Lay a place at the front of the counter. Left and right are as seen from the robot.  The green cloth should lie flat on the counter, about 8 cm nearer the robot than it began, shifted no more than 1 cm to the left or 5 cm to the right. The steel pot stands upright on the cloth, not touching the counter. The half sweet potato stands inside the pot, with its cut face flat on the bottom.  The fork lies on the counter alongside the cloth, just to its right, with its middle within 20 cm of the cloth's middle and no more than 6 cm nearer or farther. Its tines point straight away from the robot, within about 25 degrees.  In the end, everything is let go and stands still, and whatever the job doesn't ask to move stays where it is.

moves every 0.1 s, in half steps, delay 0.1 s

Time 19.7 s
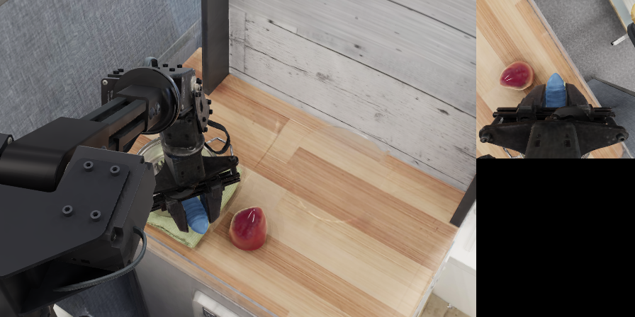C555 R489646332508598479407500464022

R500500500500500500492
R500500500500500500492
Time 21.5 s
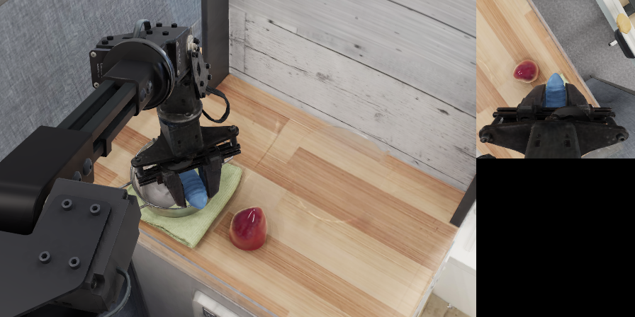C555 R489635333508597479407500464022

R559504464516556496490
R570514453522578498490
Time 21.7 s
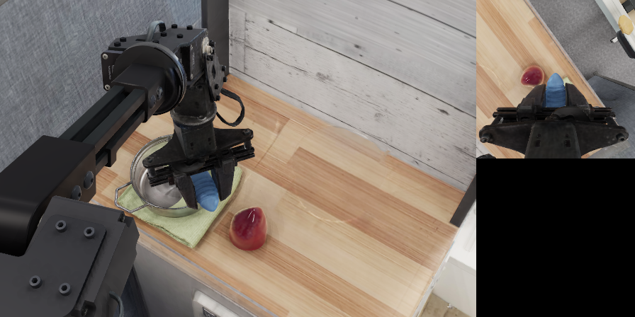C555 R494634330507598482403502475022

R568522453524584498490
R566528455522584498490
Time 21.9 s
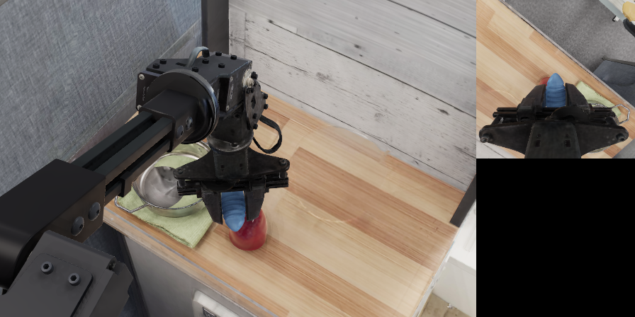C555 R499635327504599487400504495022

R558550458522582500490
R554566460522584498490
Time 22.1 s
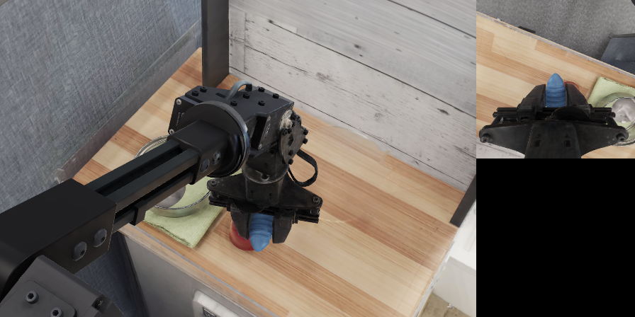C555 R505637324503600495403504524022

R531576469510554501490
R512580479502526504490
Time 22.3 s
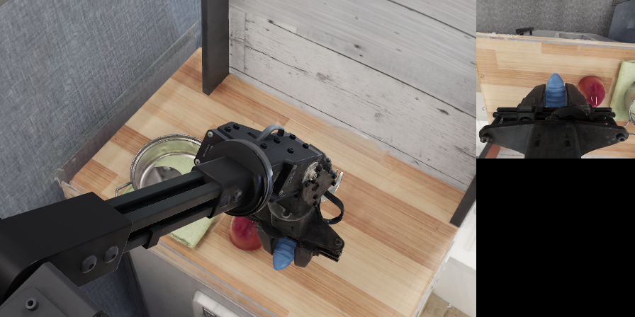C555 R512644320506600506416502554022

R499564486498512504490
R495544490496506504490
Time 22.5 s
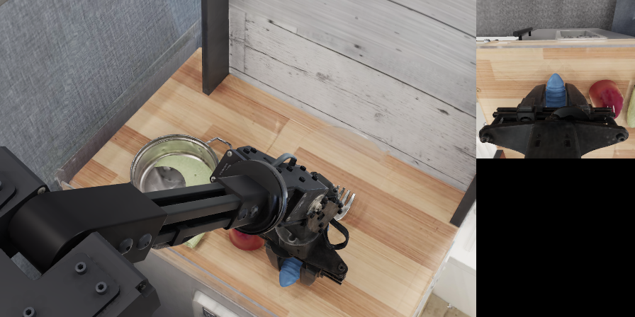C555 R514651320506600507419501559022

R495524494
R495514492
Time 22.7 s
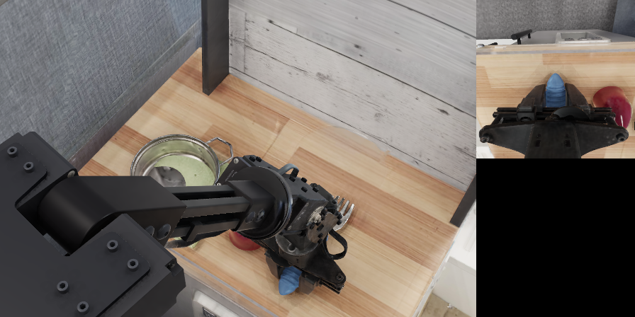C555 R514654319506600506420501560022

R495508494
R495508494
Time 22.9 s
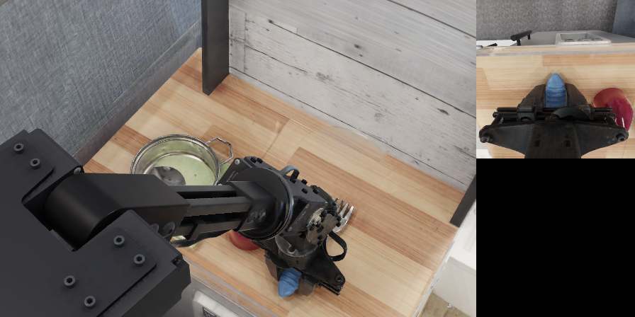C555 R514654319506600506420501560022

R495508494
R495508494
R497506494
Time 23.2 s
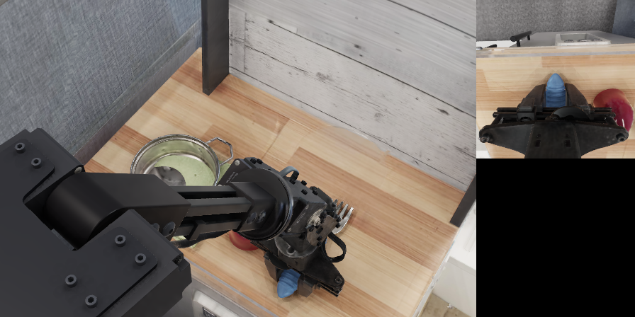C555 R513654319505600506420501560022

R498504498
hold
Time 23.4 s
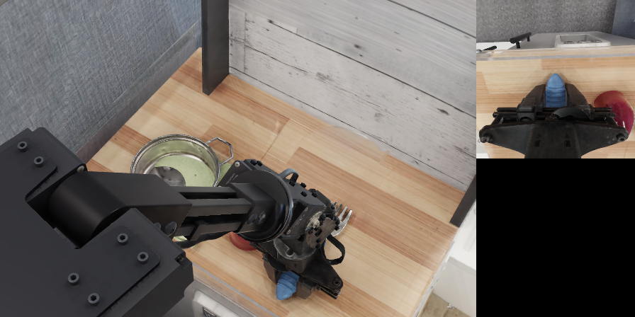C555 R513655319505600505420501560022

hold
hold
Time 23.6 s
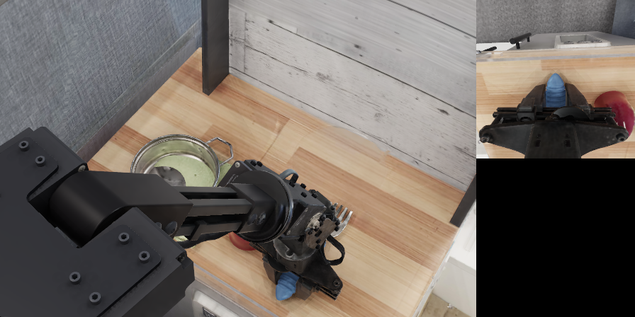C555 R513655319505600505421501561022

R500500500500500500531
R500498500500500500531
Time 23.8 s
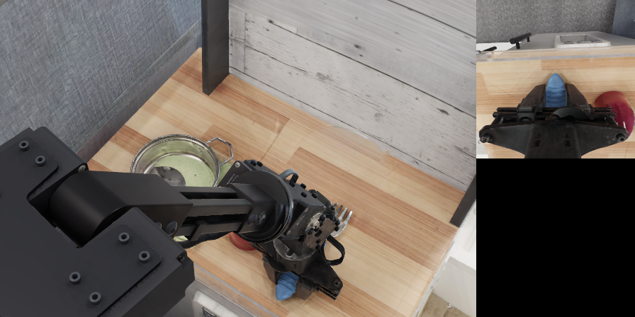C555 R513655319505600505421501561027

R500498500500500500521
hold
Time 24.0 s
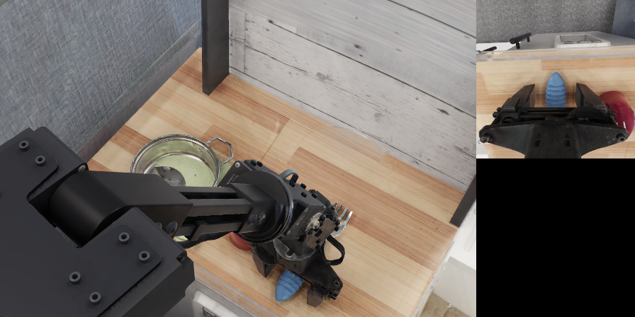C555 R513655319505600505421501561049

R500484502
R500466504
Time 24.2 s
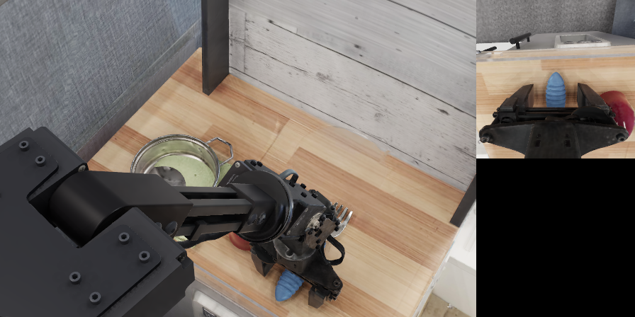C555 R513655319505600505421501561051

R494442517498496502500
R491420533498494500500
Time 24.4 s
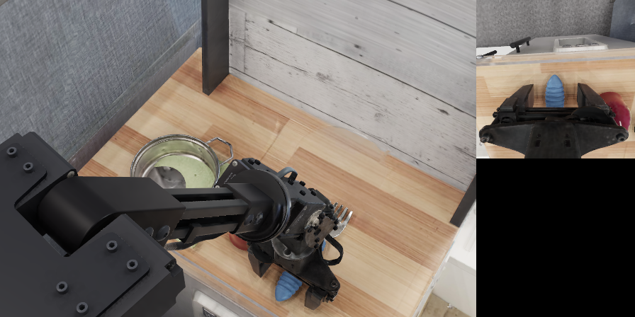C555 R512652318502600503422499562051

R474432561498492500500
R454454581496486500500
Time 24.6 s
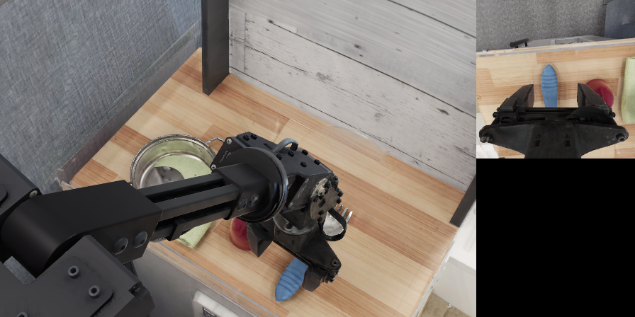C555 R511645321500600503423498564051

R453482571496484500500
R463504552498488500500
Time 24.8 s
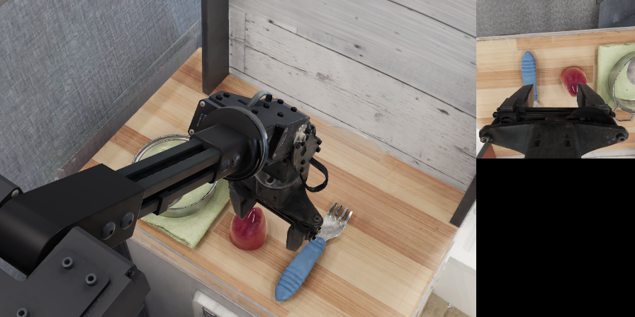C555 R506641329500600503421498562051

R480508522498494500500
R495500511
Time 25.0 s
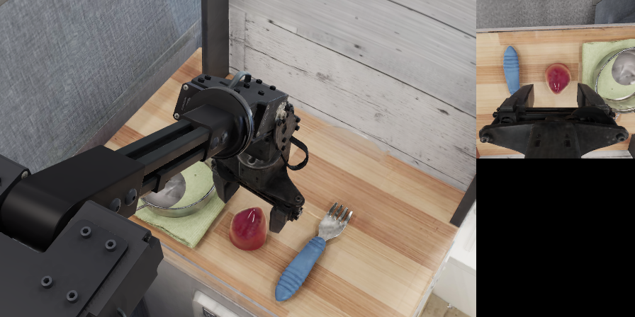C555 R503642333499600502420498560051

R500496504
R500496504
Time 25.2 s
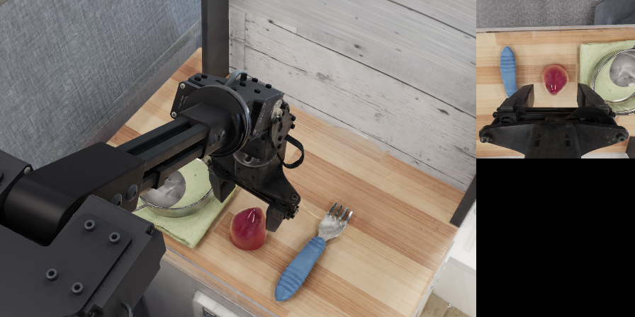C555 R502642333498600501420498559051

R500496504
R500496504
R500496504
R500498504
hold
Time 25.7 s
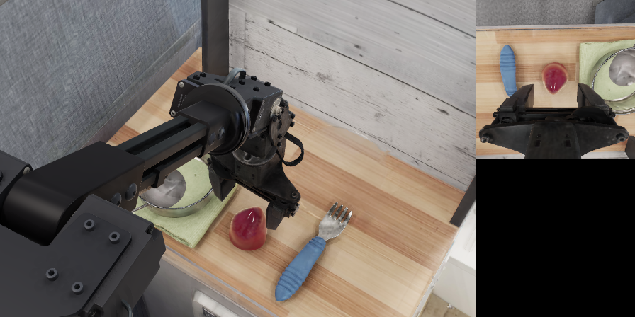C555 R502642334499600501419498559051

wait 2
R498518496
R497534490
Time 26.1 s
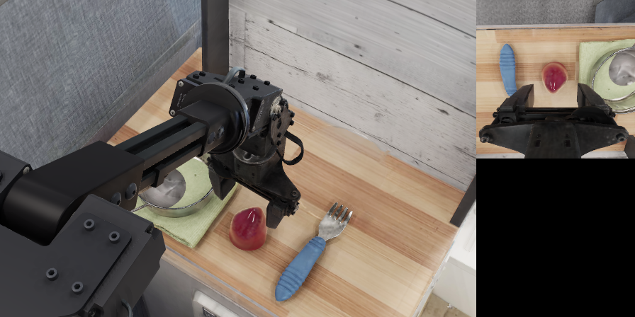C555 R503642334499600502419498559051

R495548488
R493556487
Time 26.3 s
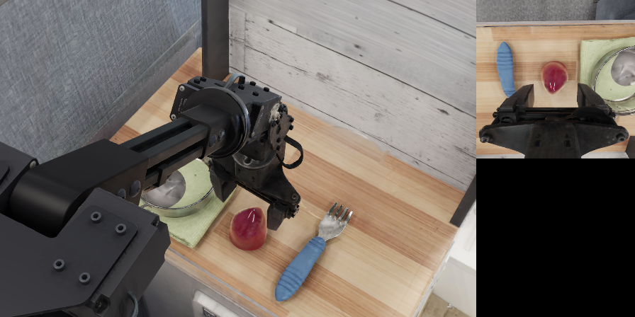C555 R503645334500600503419498559051

R493546489
R493534491
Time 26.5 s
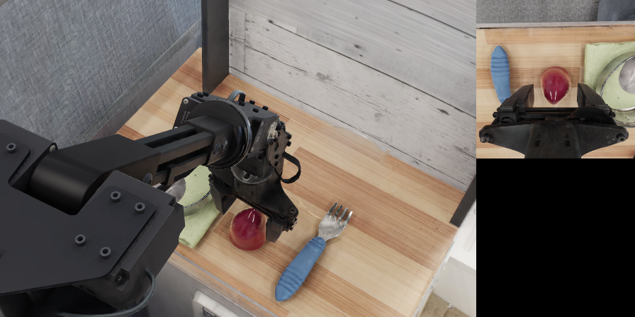C555 R503650333500600502419499559051

R495518494
R495510492
